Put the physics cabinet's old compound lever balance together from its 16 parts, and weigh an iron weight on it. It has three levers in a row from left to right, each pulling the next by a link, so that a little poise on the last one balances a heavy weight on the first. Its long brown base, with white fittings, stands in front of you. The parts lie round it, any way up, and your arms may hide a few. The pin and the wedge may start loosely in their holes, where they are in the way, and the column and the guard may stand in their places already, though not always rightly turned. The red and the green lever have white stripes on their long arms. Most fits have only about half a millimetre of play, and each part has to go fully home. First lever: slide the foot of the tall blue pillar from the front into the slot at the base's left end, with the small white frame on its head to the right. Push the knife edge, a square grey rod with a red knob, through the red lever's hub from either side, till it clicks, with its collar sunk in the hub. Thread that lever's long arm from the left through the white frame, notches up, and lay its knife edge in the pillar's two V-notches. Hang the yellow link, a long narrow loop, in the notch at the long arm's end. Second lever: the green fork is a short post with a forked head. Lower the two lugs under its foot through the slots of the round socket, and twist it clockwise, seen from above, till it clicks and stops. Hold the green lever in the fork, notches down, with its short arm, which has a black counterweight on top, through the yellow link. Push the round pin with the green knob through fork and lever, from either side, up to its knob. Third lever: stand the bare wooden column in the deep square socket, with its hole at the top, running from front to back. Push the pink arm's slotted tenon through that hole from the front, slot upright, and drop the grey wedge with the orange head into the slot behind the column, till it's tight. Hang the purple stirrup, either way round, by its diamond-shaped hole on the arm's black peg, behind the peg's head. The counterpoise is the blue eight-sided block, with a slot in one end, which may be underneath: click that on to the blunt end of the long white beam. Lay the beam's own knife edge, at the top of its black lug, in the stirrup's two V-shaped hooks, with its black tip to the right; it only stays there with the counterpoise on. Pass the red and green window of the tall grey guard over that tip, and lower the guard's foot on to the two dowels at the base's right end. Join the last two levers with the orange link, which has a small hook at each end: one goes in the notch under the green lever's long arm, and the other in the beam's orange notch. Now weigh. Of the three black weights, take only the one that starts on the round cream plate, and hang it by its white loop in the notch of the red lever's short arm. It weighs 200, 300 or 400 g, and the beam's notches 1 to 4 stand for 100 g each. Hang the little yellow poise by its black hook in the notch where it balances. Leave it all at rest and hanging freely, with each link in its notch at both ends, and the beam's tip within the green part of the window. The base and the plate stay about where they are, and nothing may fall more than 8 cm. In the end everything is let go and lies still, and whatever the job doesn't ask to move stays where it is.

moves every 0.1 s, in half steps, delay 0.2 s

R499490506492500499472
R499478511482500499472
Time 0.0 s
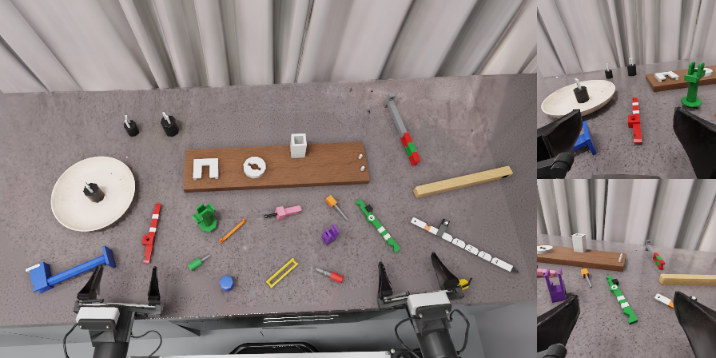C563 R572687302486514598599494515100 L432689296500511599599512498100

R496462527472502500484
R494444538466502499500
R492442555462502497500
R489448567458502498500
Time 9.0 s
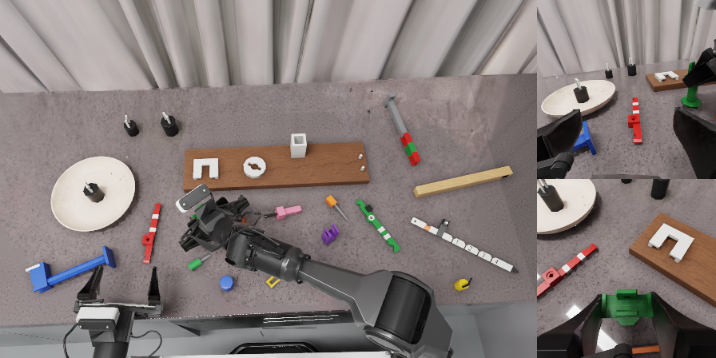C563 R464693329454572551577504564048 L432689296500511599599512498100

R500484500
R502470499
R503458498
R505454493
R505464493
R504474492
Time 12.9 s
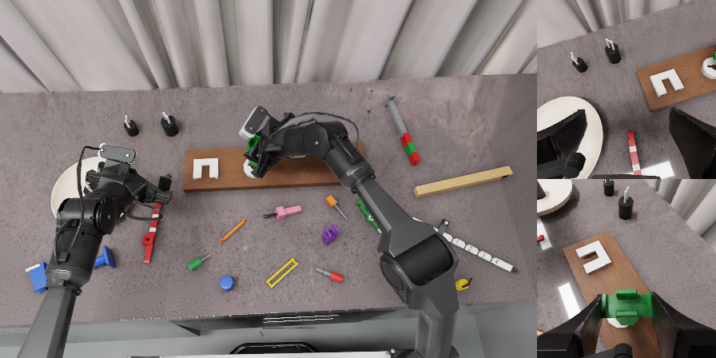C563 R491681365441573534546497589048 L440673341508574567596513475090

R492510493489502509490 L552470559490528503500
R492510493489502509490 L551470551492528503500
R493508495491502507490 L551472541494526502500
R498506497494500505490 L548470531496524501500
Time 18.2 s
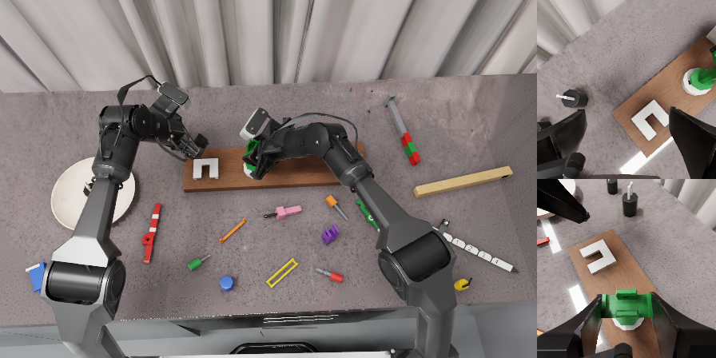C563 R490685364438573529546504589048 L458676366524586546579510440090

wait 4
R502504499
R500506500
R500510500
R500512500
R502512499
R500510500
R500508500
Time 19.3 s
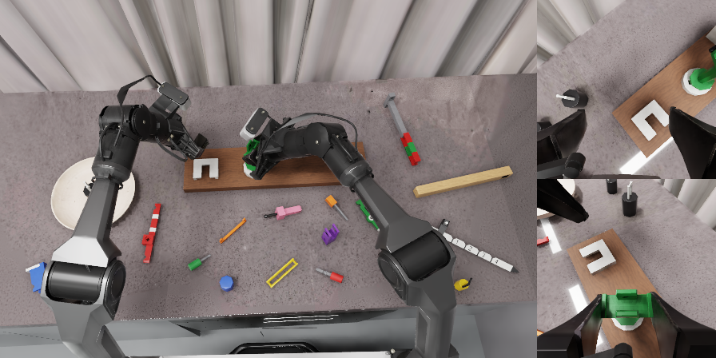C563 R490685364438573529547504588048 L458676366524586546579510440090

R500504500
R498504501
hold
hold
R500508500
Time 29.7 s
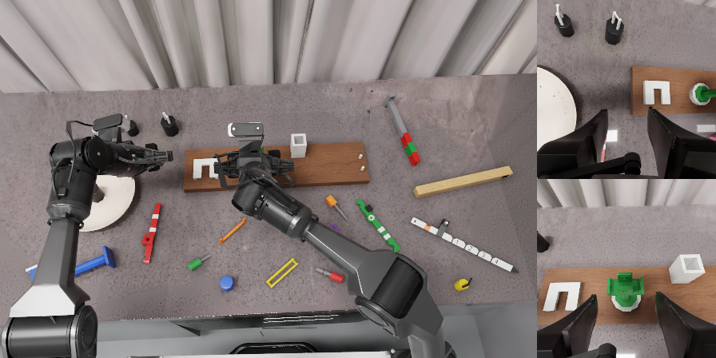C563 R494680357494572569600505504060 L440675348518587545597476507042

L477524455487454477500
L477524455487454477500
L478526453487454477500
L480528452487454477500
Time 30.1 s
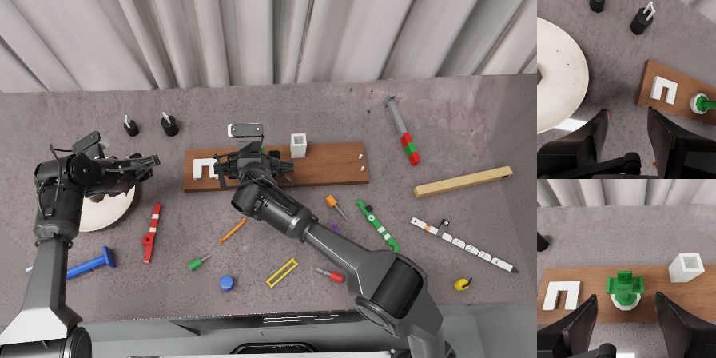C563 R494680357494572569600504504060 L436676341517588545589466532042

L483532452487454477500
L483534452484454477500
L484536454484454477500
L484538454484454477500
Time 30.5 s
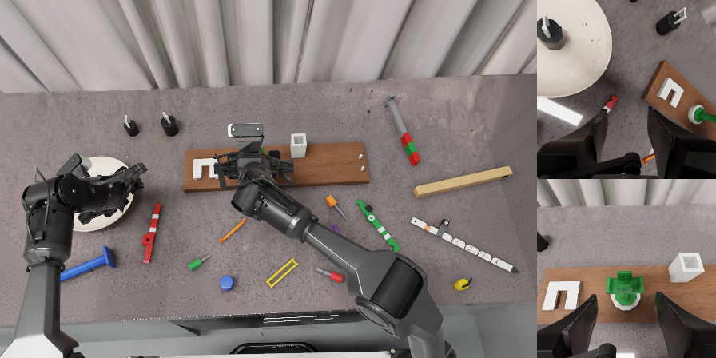C563 R494680357495572569600504504060 L432677334515588546573459554042

L487542452484454477500
L488542453484454477500
L490544452484454477500
L490544452483452475500
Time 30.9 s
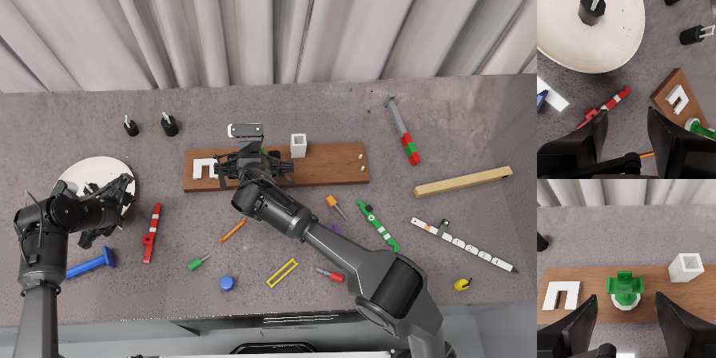C563 R494680357495572569600504504060 L429679326514588545552455572042

L493546452484452474500
L493548452484452474500
L496550453483454475500
L496552453483454475500
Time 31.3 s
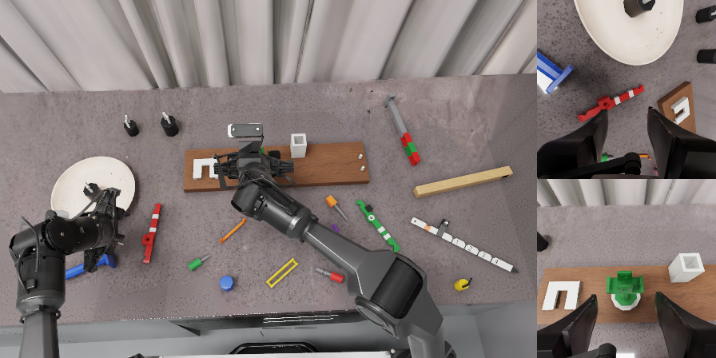C563 R494680357495572569600504503060 L427682318512588545527453584042

L498554453482454474500
L498554453482454474500
L501556453482454474500
L501556453482454474500
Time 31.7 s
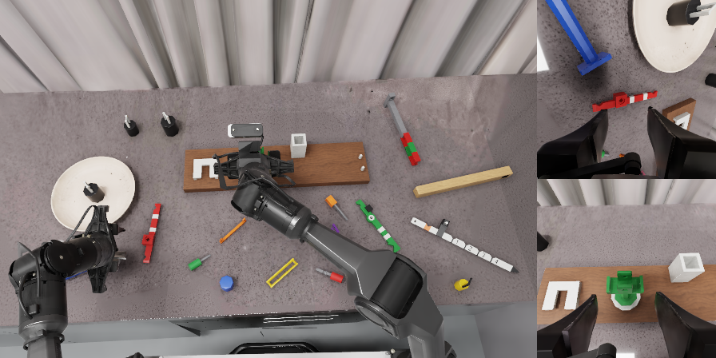C563 R494680357495572569600504503060 L425686311511588545499454589042

L481556456482456474500
L461554460481460476500
L439544472484474482500
L431536481484490487500
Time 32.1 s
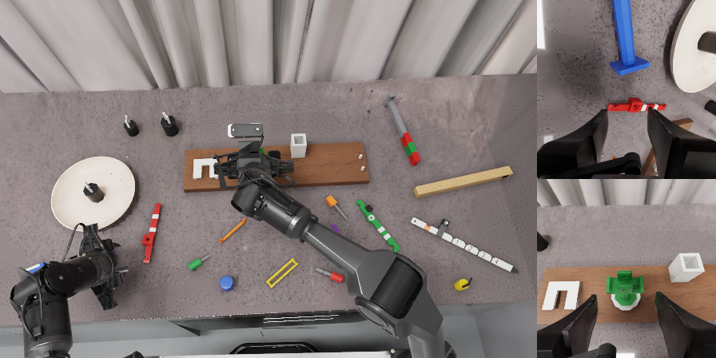C563 R494680357495572569600504503060 L422691304509589545472458586042

L443532486486500488500
L448528493487504487500
L455526495489504486500
L459526494489506486500
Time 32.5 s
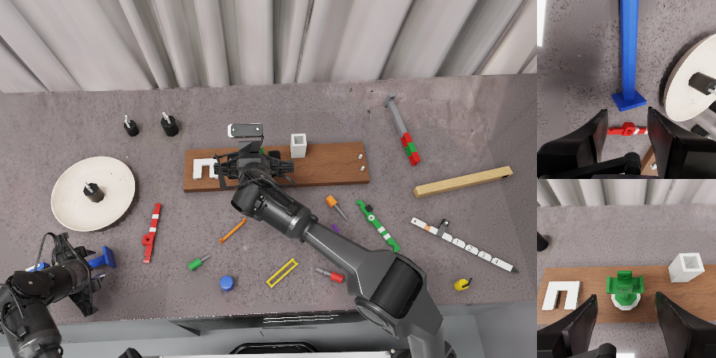C563 R494680357495572569600504503060 L410692301504589546463459583042

L473526496489506486500
L482526496489504483500
L489526496489504483500
L493524495491504482500
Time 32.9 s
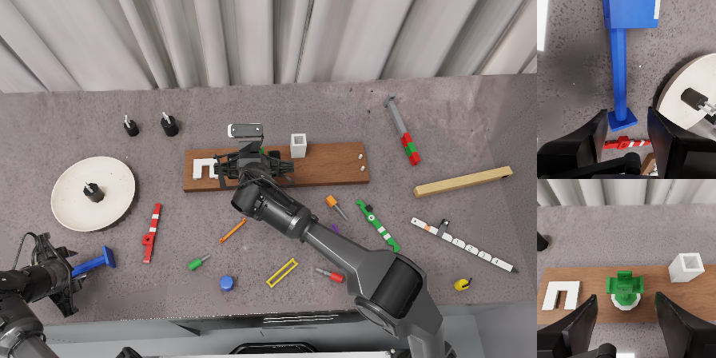C563 R494680357495572569600504503060 L401692301504590544463460584042

L496524495492504483500
L499524496492504483500
L499524496492504483500
L499524496491504482500
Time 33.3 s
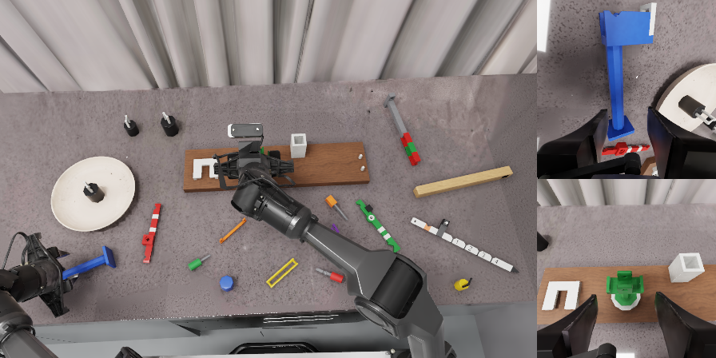C563 R494680357495572569600504503060 L397693301504590544463461584042

L503524498491504482500
L510524497492504481500
L515524496494504482500
L518526496494502482500
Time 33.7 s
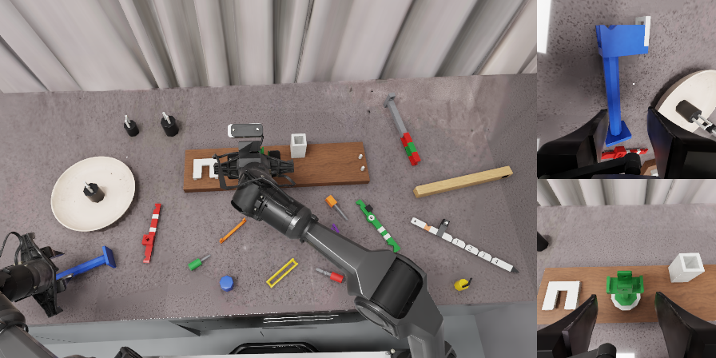C563 R494680357495572569600504503060 L394693301504590543464461584042

L519526498492502483500
L520526497491502482500
L518522496493502485500
L516514498496502488500
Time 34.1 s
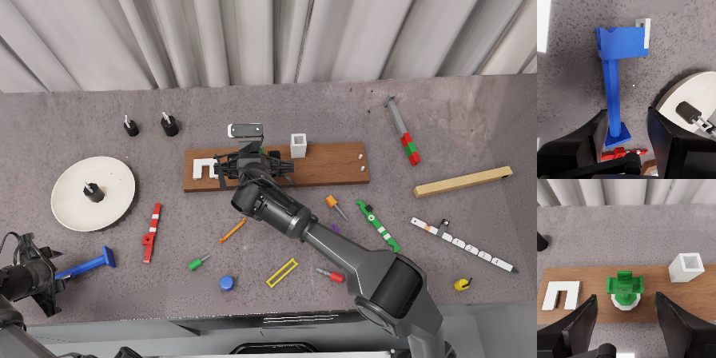C563 R494680357495572569600504503060 L394694301505590543463462585042

L512508498498502494500
L507506499
L504504499
hold
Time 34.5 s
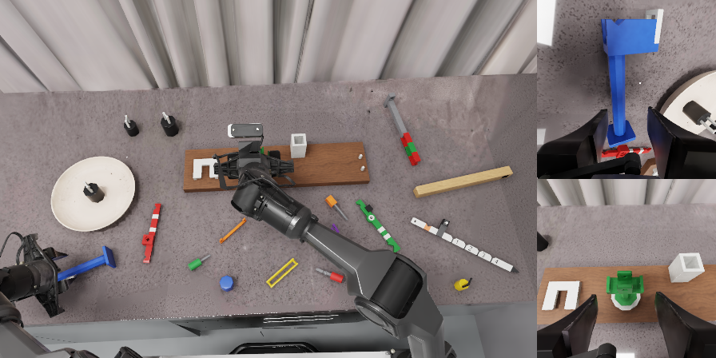C563 R494680357495572569600504503060 L395695301510591541462465586042

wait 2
L507516502492500493500
L512530506486502488500
L513536507483502488500
L505524503487500493500
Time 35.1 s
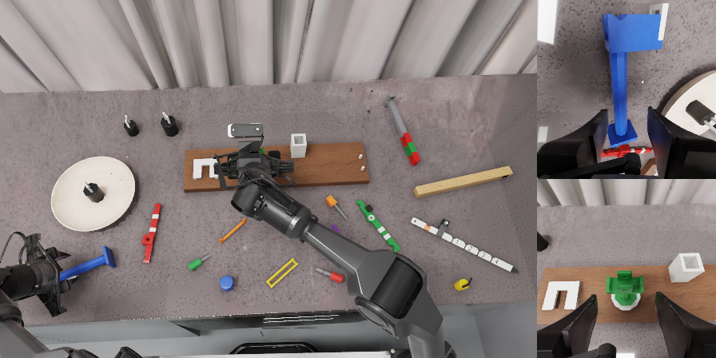C563 R494680357495572569600504503060 L397697301513591539462468587042

L501518502488500497500
L498516504490500497500
L498516504490500497500
L495514504492500499500
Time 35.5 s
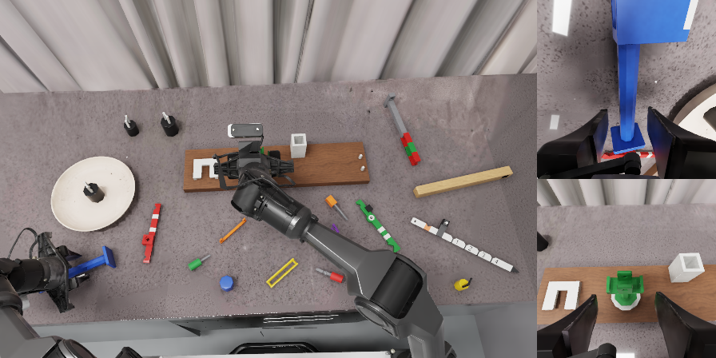C563 R494680357495572569600504503060 L400702302520593532461478589042

L495512504493500501500
L495512504491500502500
L495510504493500501500
L491504502494500502500
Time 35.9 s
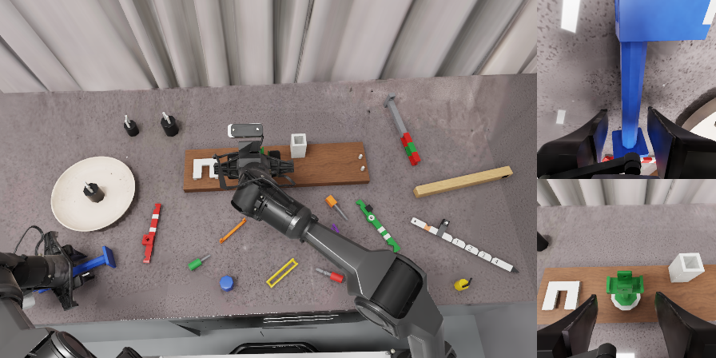C563 R494680357495572569600504503060 L401706303524593528460483590042

L490500500
L490496500
L492496499
L490494497
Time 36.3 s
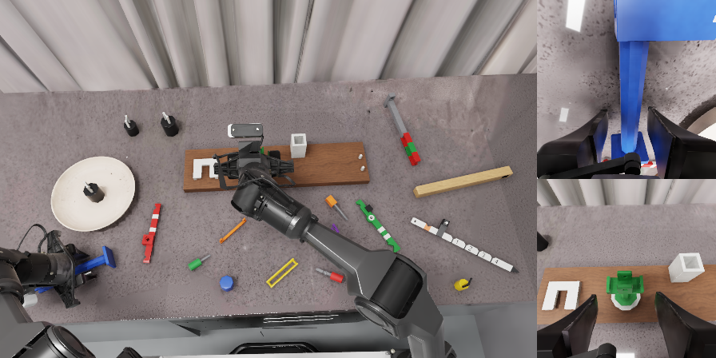C563 R494680357495572569600504503060 L401707304525593525460486590042

L490494497
L493496498
L496496498
hold
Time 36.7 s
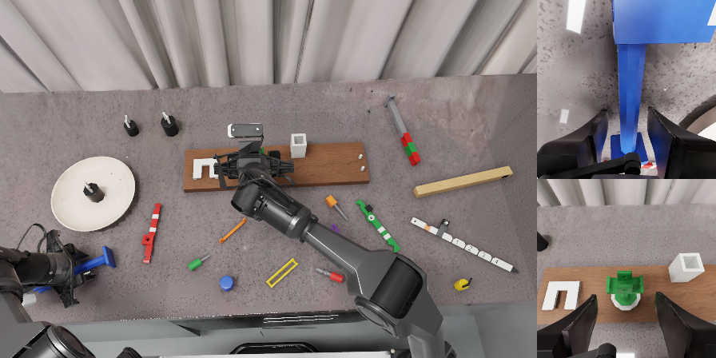C563 R494680357495572569600504503060 L400707303524594525460486591042

hold
hold
L500498500500500500460
L500498500500500500460
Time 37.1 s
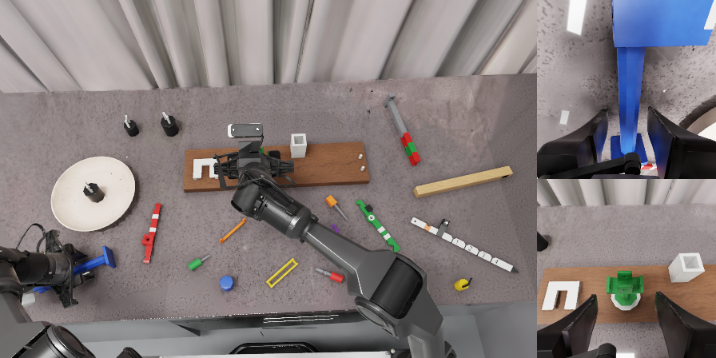C563 R494680357495572569600504503060 L400707303523594524460486591042

L500498500500500500473
L502500499500500500482
L502500499500500500482
L500500500500500500482
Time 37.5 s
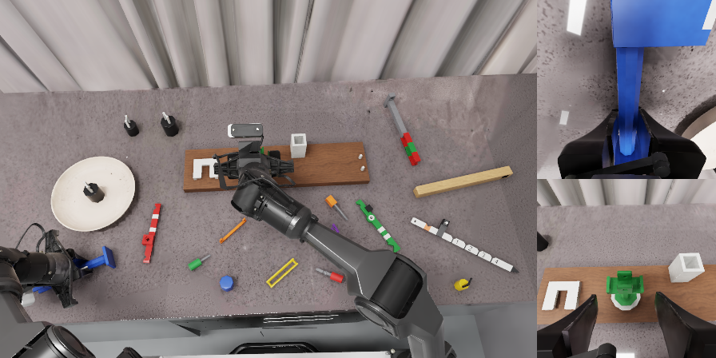C563 R494680357495572569600504503060 L400707303523594524460486591019

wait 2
L500484500508500504490
L500470500513500507490
L500458500520500509490
L501458502523500510490
L504472502517500505490
L504488502508500501490
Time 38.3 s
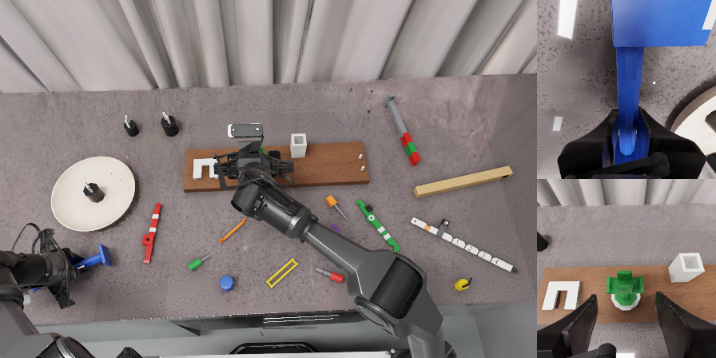C563 R494680357495572569600504503060 L399701303518593531461478589019

L504500502
L502502503
L502502503
L501502504
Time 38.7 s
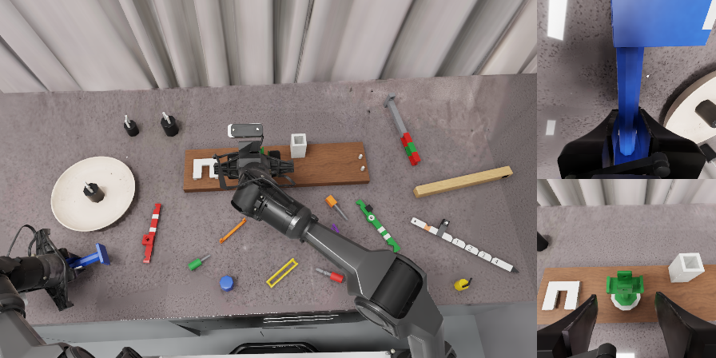C563 R494680357495572569600504503060 L399698303516592535462473588019

hold
hold
hold
hold
R511492501500500500530 L497498502503506508490
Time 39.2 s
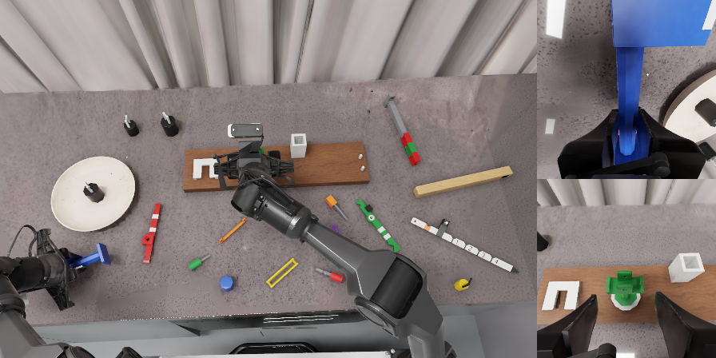C563 R494680357495572569600504503060 L400698303517592536461473588019

R522482503500500500530 L498492504507510512490
R528474500500500500517 L498482507513518523490
R536468500 L497476510516524530490
R540466499 L497470512519528536490
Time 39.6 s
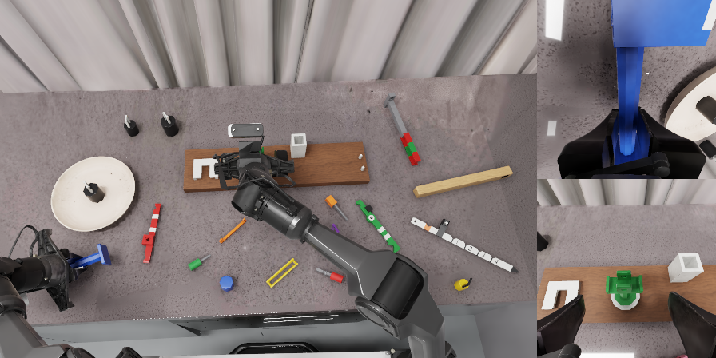C563 R495679357495572569600504504089 L400698303515592537465470589019

R542466498 L497470515520530538490
R535472493491498507500 L495468517519530541490
R528478488483494514500 L494468518521530542490
R511494481473488521500 L495466519519528544490
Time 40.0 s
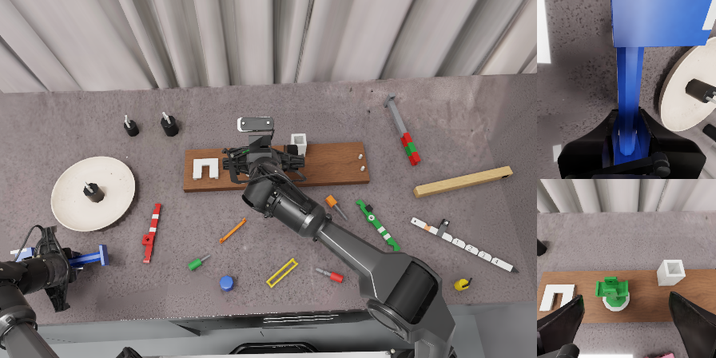C563 R500674357494572569600504504090 L401694304506590544485458589019

R494506477469484525500 L493466521520528545490
R479516473467480529500 L493464523520526545490
R472516474466478532500 L490464523520526548490
R467514475467478536500 L491462525522526547490
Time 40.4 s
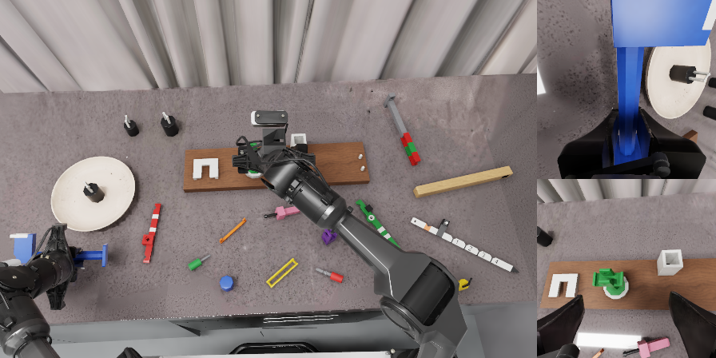C563 R502674354485580558599514507090 L403690306497585552508448585019

R466512476469476538500 L489460524521526549490
R464508477471476541500 L490458526523524551490
R462506481472476545500 L491456530524524550490
R460498485476480550500 L493454533525522551490
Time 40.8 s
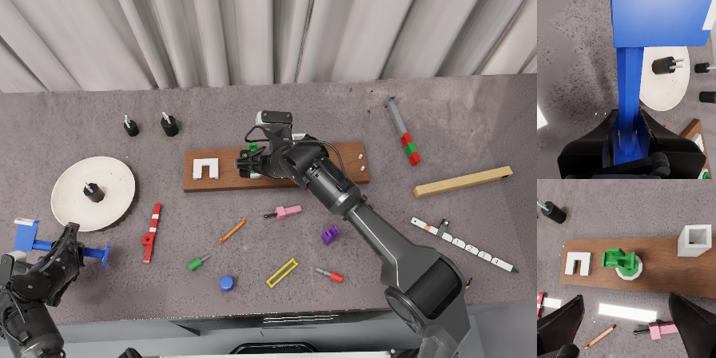C563 R500678350468586540595529512090 L405686308489579560533446577019

R460490488477482554500 L493454533525522551490
R457482491478486556500 L497452538528522552490
R457476494479490557500 L497450538528522552490
R455474495484496554500 L501450543531522552490
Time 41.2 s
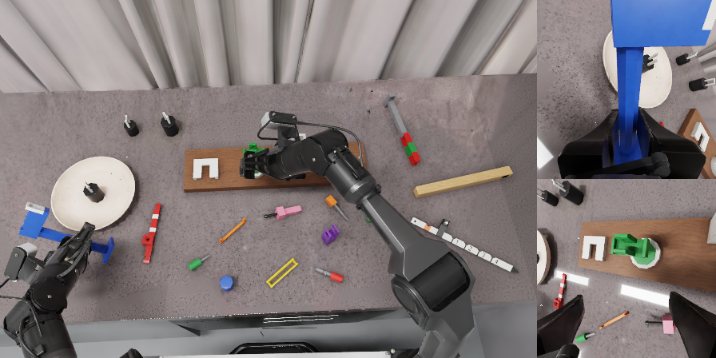C563 R497681348449583523586548516090 L408683310483570570555448565019

R456474496484500548500 L505448545533522551490
R463476499489502537500 L514448550537522550490
R470474501491502527500 L522448554539524549490
R476480501493502523500 L536452558540524545490
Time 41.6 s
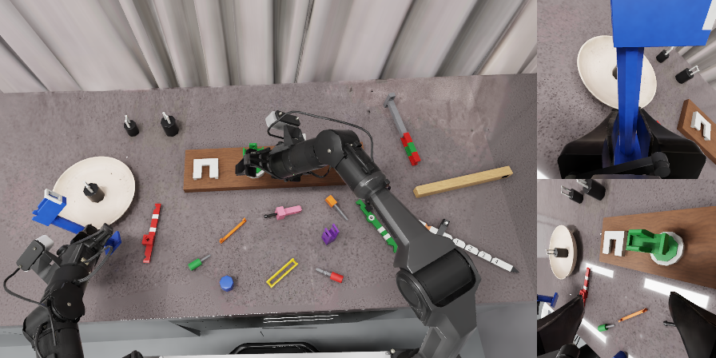C563 R493680347434574516575564515090 L413681314482558579574455550019

R478482502493504521500 L546454561541526542490
R478480502493504521500 L554462562540524537490
R478480502492504519500 L558464561537524534490
R480482501494502518500 L555468556533520532490
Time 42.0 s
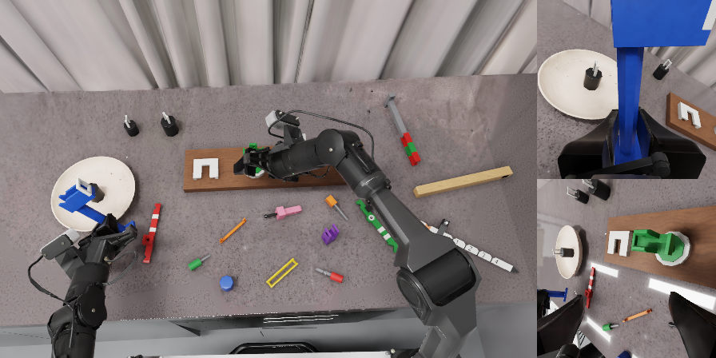C563 R492680347432572515573566515090 L422681320489544589588463529019

R483484498494502515500 L558470551531518529490
R486486498496502511500 L561474548529518530490
R490490497496500508500 L566476547529518530490
R495494497 L543468538527510524490
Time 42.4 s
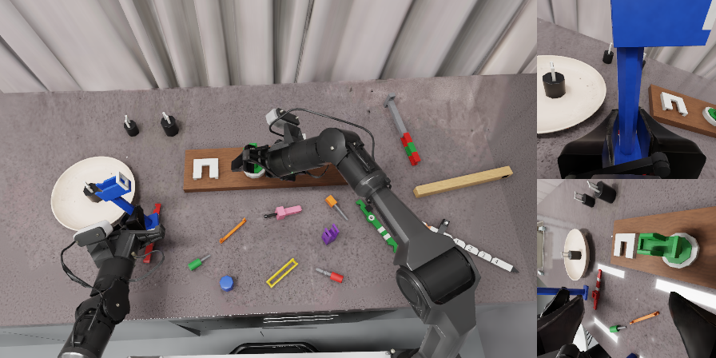C563 R490679347428568515570571513090 L434685326498538593595472513019

R498498497 L545468538527512527490
L555472541525514531490
L550470537524512530490
L551460541525510529490
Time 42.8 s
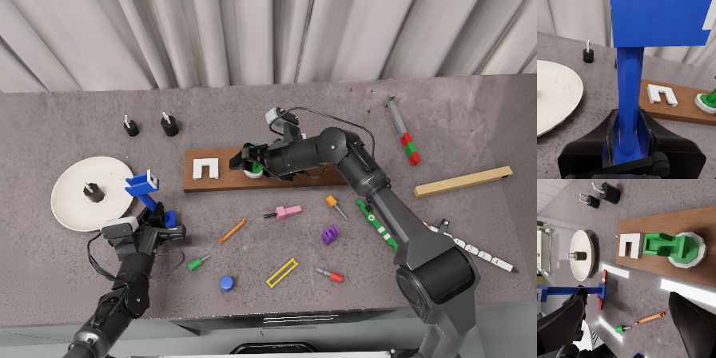C563 R489678347426566514568573512090 L444689330503536593598482504019

L549452548527508524490
L549444556529506520490
L546442558530504515490
L542438556529502510490
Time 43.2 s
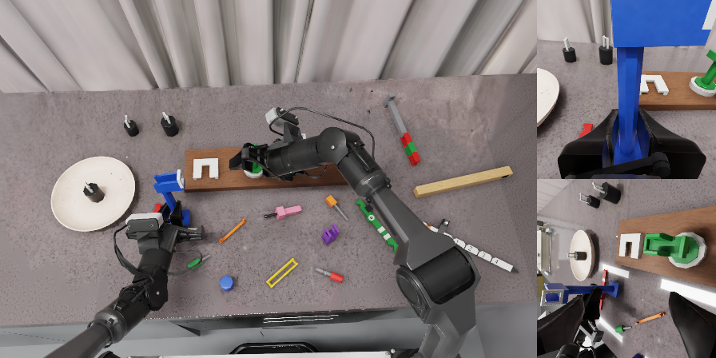C563 R489678347426566514568573512090 L452694333506538592600494497019

L537436553528500506490
L533434548528500506490
L530434545528500503490
L520434535528502503490
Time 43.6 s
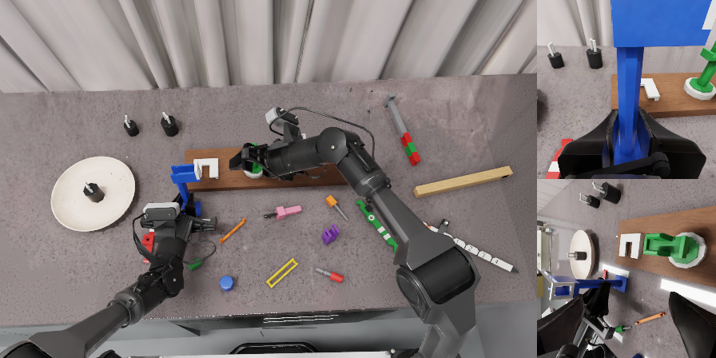C563 R489678347426566514568573512090 L458694339505538592600497495019

L519432534528502503490
L519432534528502503490
L522430534529502505490
L518432529528502503490
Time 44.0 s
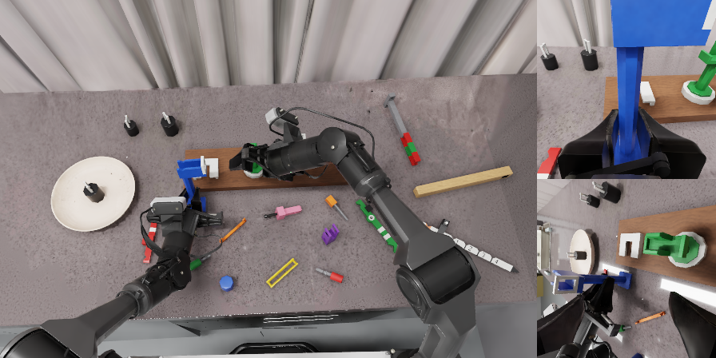C563 R489678347426566514568573512090 L460695342505538592600497496019

L515432529528500503490
L516430530528500503490
L518430532529500505490
L516428530529502505490
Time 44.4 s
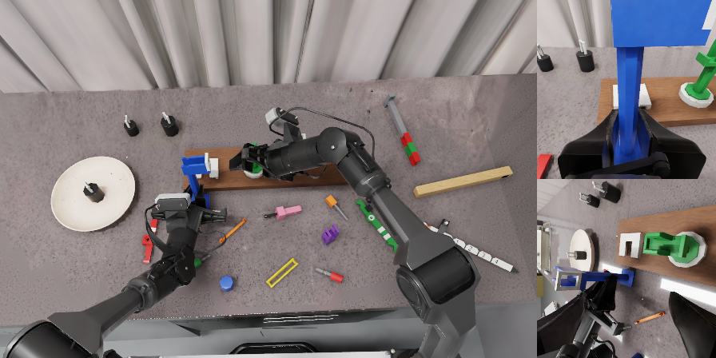C563 R489678347426566514568573512090 L462695343505538592600497495019

L511428527529502505490
L509428524528502503490
L509430521528502503490
L508430519528502503490
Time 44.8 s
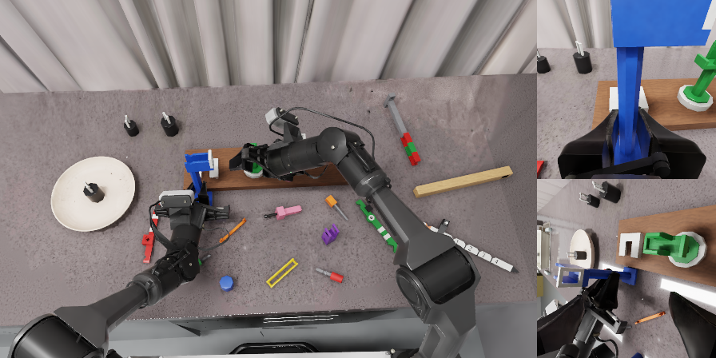C563 R489678347426566514568573512090 L464695345505538593600497496019

L508432519527502504490
L508430519528502503490
L505438516527502504490
L503446513522500503490
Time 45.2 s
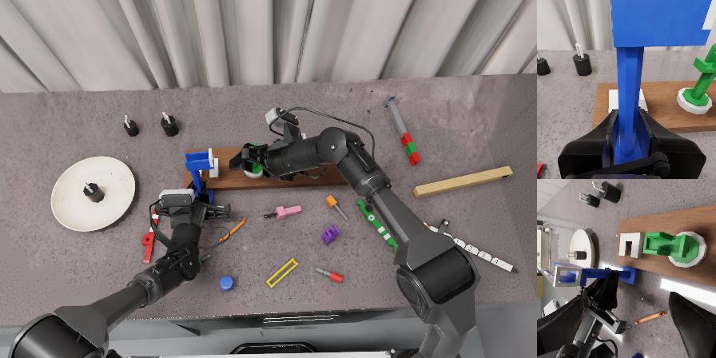C563 R489678347426566514568573512090 L464694346505536593600497495019

L497454512518498501490
L495462509514496499490
L493468508512496498490
L494498499
